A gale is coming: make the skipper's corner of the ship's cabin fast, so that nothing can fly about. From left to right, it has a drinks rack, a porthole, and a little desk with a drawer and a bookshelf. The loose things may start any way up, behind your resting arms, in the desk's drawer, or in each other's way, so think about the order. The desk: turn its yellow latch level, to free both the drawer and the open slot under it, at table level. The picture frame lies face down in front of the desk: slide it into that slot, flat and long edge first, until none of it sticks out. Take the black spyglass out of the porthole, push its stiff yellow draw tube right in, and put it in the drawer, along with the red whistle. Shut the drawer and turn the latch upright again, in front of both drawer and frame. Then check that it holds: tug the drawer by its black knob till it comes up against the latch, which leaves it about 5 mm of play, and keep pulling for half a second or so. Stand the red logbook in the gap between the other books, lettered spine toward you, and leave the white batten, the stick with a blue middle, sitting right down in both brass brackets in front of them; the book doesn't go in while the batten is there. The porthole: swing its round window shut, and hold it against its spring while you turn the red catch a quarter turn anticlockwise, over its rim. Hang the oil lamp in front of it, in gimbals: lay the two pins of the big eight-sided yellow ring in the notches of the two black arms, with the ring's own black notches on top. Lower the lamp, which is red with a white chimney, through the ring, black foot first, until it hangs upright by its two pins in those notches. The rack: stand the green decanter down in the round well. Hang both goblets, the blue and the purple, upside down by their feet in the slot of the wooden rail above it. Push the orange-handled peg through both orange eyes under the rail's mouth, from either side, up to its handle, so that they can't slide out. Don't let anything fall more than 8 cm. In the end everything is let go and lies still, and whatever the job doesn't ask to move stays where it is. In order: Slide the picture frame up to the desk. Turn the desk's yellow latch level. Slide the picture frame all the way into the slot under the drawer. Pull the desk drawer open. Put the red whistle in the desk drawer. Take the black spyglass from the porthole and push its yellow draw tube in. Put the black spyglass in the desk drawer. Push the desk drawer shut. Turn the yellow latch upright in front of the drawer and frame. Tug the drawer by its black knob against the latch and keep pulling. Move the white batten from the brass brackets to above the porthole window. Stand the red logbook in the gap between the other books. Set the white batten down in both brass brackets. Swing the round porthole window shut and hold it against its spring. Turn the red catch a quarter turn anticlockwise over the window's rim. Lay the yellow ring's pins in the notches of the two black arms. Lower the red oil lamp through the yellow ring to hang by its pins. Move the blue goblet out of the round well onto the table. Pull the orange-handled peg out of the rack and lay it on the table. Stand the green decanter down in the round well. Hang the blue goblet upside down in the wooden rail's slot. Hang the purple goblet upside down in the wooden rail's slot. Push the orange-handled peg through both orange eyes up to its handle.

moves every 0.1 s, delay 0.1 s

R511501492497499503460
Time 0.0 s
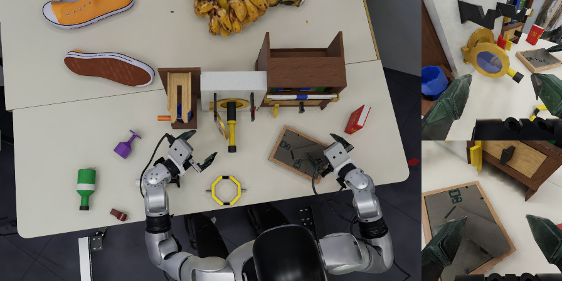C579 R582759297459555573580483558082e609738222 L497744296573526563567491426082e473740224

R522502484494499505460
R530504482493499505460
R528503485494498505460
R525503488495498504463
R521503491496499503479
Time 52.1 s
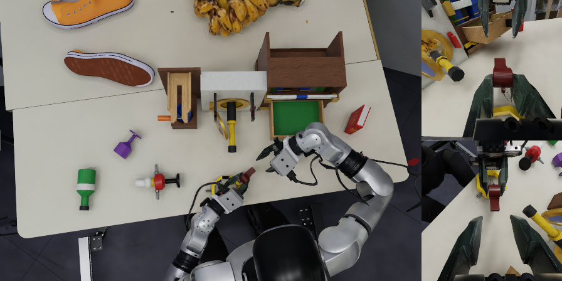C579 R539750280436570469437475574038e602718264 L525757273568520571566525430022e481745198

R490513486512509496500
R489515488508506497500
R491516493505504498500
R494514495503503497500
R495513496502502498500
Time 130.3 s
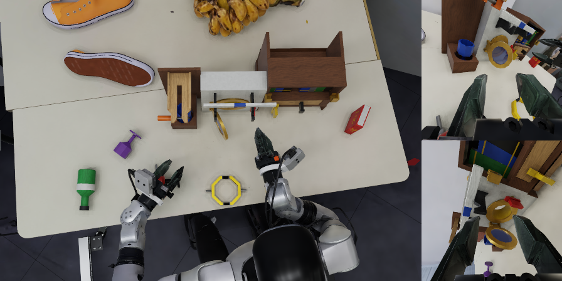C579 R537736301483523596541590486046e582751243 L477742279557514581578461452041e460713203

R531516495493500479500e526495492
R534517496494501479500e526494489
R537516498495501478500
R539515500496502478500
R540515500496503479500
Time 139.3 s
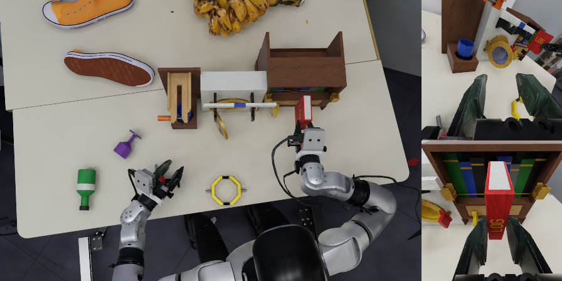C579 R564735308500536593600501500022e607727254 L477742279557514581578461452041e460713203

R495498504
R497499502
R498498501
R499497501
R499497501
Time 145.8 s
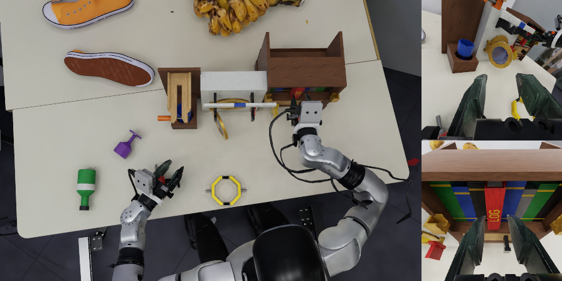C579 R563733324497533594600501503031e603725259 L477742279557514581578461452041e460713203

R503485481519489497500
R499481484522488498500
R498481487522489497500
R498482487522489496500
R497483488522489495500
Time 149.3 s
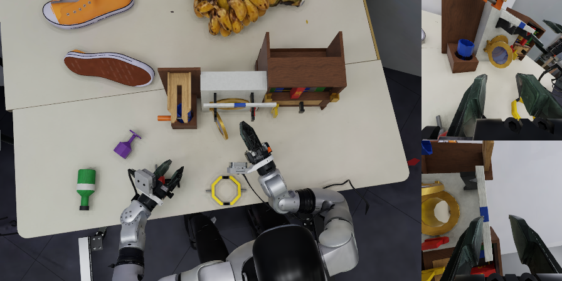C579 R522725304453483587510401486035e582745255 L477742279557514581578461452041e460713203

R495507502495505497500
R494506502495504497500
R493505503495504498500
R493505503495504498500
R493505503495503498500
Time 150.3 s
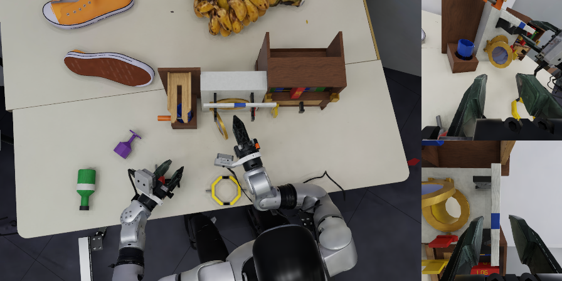C579 R518728308464497593501400498035e571743258 L477742279557514581578461452041e460713203

R498500497
R497499497
R498500497
R498500498
R498500498
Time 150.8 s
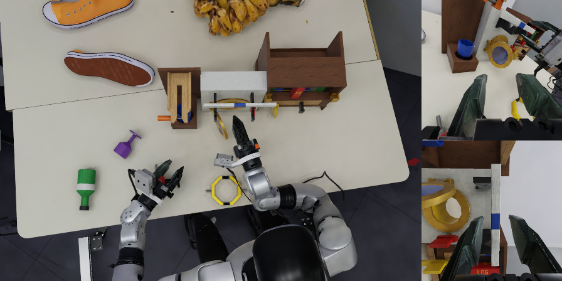C579 R518728308464497593501400498035e570743258 L477742279557514581578461452041e460713203

hold
hold
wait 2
R497500509499500501500
R495501516
R495503519
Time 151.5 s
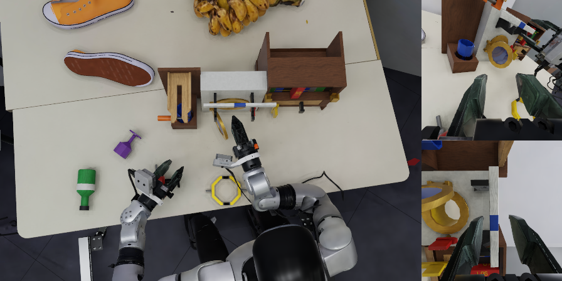C579 R517728309464496593503400497035e570743258 L477742279557514581578461452041e460713203

R496502517
R495501515
R495501513
R497501512498500500500
R498500508
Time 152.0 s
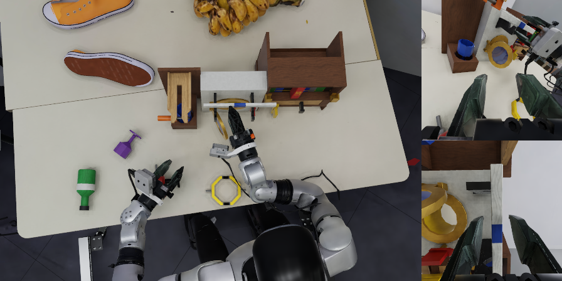C579 R515728315464498593503400498035e568742259 L477742279557514581578461452041e460713203

R498500508
R497500508
R497499509
R497499507
R499499505
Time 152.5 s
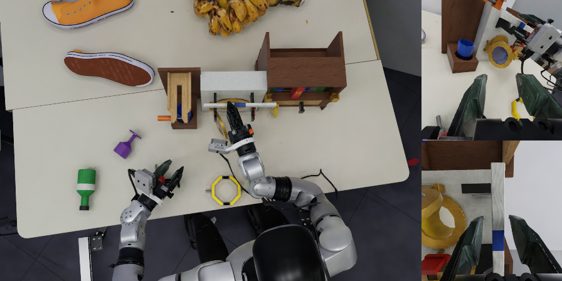C579 R515728318464498593503400499035e567741260 L477742279557514581578461452041e460713203

R499500503
R499499502500500500464
R500499502500500500464
R500499502500500500479
R500501501499500499485
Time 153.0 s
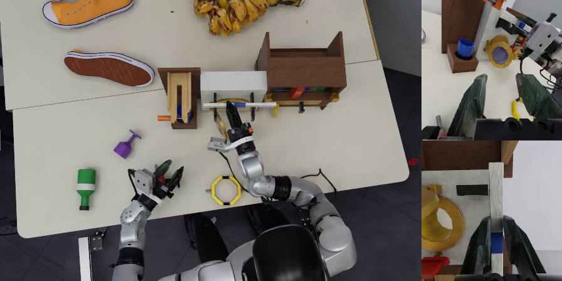C579 R514728318464498593503400499015e566741260 L477742279557514581578461452041e460713203

R500501501499500499485
R500501501499500499485
hold
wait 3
R500490500
R500478500
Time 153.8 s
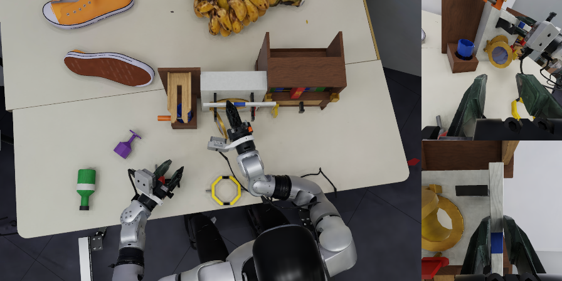C579 R514728319464499593502400500015e567740261 L477742279557514581578461452041e460713203

R514473497503500503490
R528472495506501505490
R525480494505500505490
R527486495504500505490
R533492497504500506490
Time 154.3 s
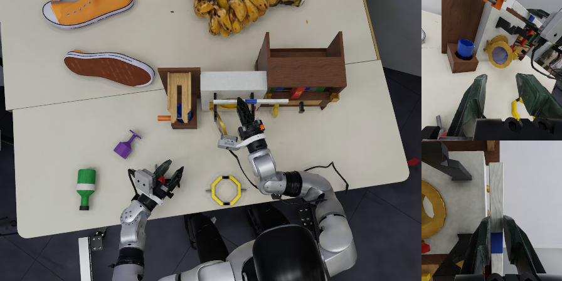C579 R521721318464497593504400498015e574738263 L477742279557514581578461452041e460713203

R538493498504500506490
R536495497503499506490
R537497498502499505490
R536499499501499504490
R535502500500498502490
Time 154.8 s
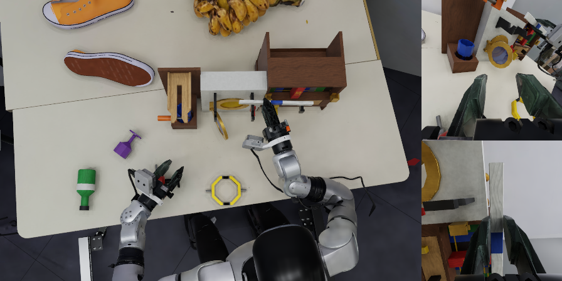C579 R539722318466494594508400497015e588740258 L477742279557514581578461452041e460713203

R531505501
R527506501500498501490
R521503501500498501490
R516503503500499500490
R512503505
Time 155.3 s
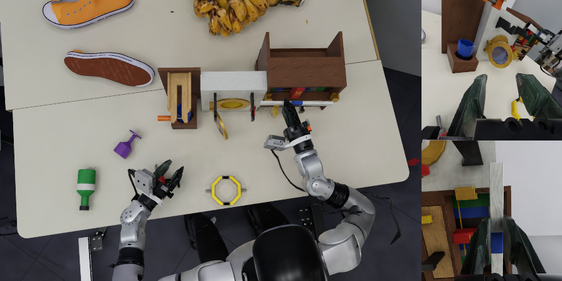C579 R552727319465497594507400500015e600739250 L477742279557514581578461452041e460713203

R511504506500500500490
R511505506499500499490
R509504504
R509504504
R509504504500501499490
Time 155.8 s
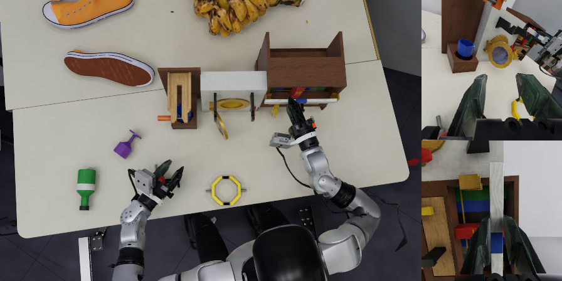C579 R555729321463499593506400501015e602737249 L477742279557514581578461452041e460713203

R509503504
R508502503
R506500502
R504499501
R504498501
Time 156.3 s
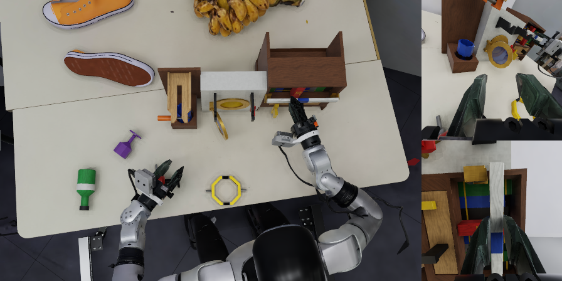C579 R556731323463500593505400502015e603737248 L477742279557514581578461451041e460713203

R504498501
R504498500
R504498500
R502498500
R500499500
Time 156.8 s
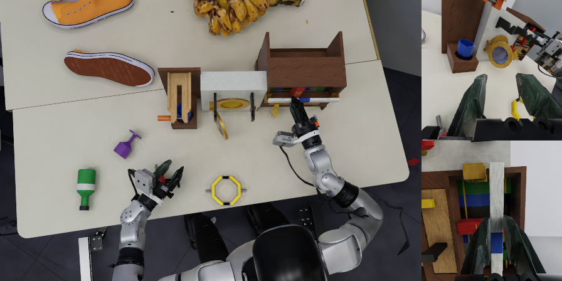C579 R557731323464500593505400502015e604737248 L477742279557514581578461451041e460713203

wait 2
R500499500501499498490
R500498501502500496490
R500499504502500497490
R499501507
R500502509
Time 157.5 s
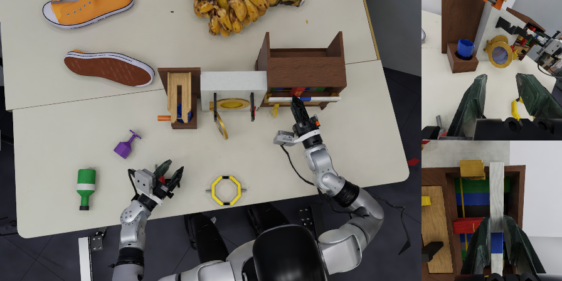C579 R558730324464499593503400500015e604736249 L477742279557514581578461451041e460713203

R499503509
R499503508
R499502506
R498502503
R498501501
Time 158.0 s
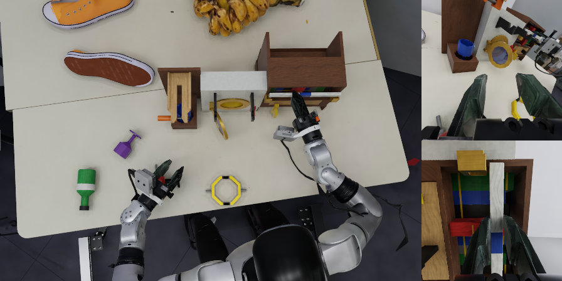C579 R558731327465498593502400499015e603736250 L477742279557514581578461451041e460713203

hold
hold
hold
hold
hold
hold
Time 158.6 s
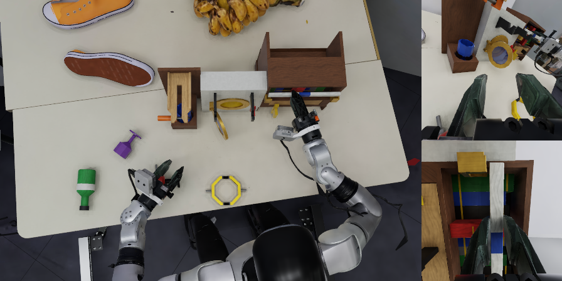C579 R557731327464499593502400499015e603736250 L477742279557514581578461451041e460713203

hold
R499502500
R499503500
R499503500
R500503500
R500505500
R500507500
R501507500
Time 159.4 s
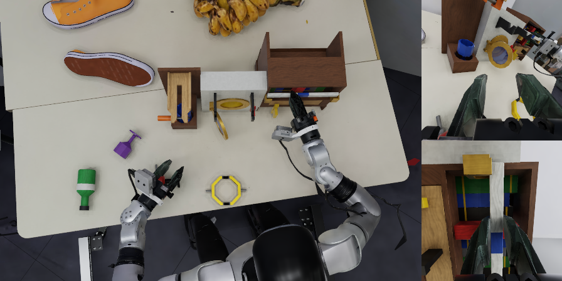C579 R557732327464499593503400500015e602737250 L477742279557514581578461451041e460713203

R501508499
R501511499
R501511499
R501512499
R500500500500500500490
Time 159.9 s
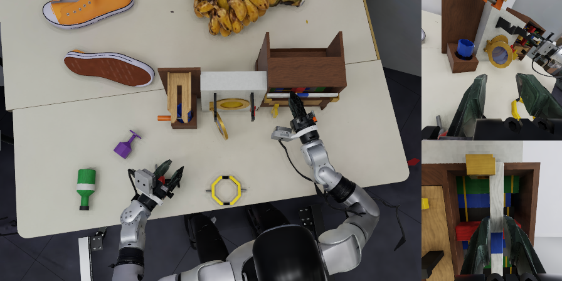C579 R557733327464495593503400496015e602737250 L477742279557514581578461451041e460713203

hold
hold
hold
R501498499498500499490
R502495498496501498490
R502495498497501499490
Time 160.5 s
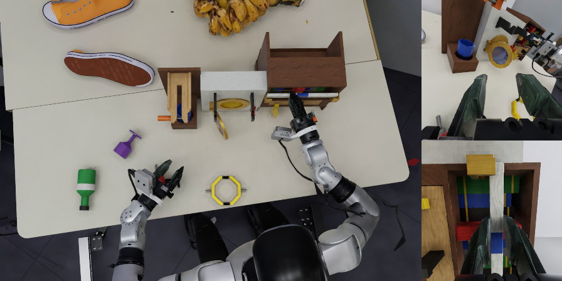C579 R557733327464497593503400498015e602737250 L477742279557514581578461451041e460713203

R500494499
R501496500
R501496500
R500497500
R500497500
R501498500
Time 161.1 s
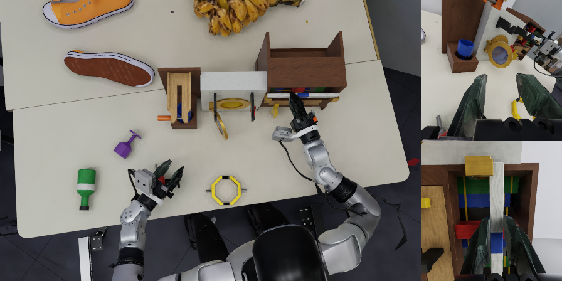C579 R557732327464499593502400500015e602737250 L477742279557514581578461451041e460713203

hold
hold
hold
hold
R501503500
R501505501501499500490
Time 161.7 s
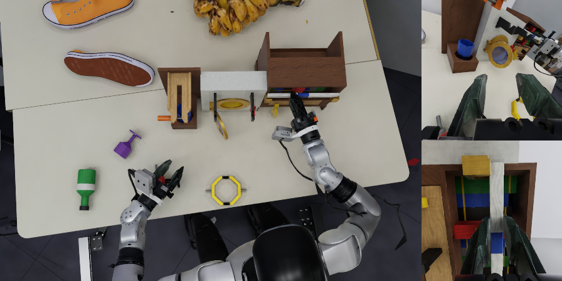C579 R557732327464499593502400499015e602737250 L477742279557514581578461451041e460713203

R501508501
R501512501
R501512500
R500511500
R500511500
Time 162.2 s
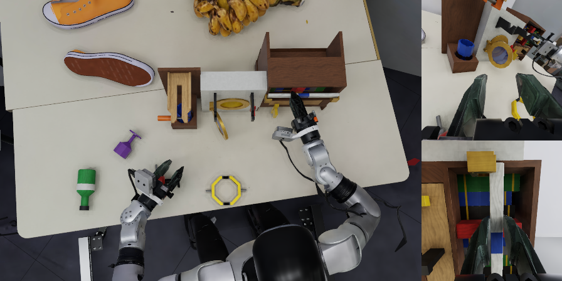C579 R557733327464497593503400498015e602737250 L477742279557514581578461451041e460713203

R500511500
R500510500
R500507499
R500506499499500499514
R500506499499500499514
